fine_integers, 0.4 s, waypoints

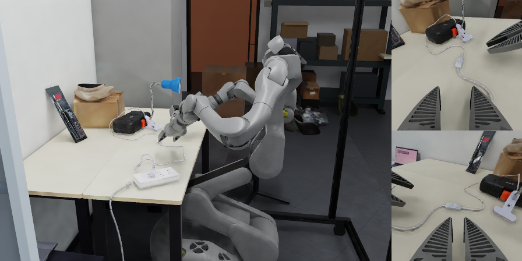R 473 -191 75, 79 28 -54, 38 -92 8, 26. L 502 1 71, 44 -60 -67, -86 -51 -10, 70. Camera 104 1840 803, 13 -93 -34, -99 -14 0
47316,-19075,7527,-25975,-5757,-14367,2559,50194,122,7085,22376,-13401,10706,7009

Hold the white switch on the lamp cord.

49398,-17788,6473,-25577,-5975,-13769,1228,53581,-4208,6784,21348,-14458,9570,6192
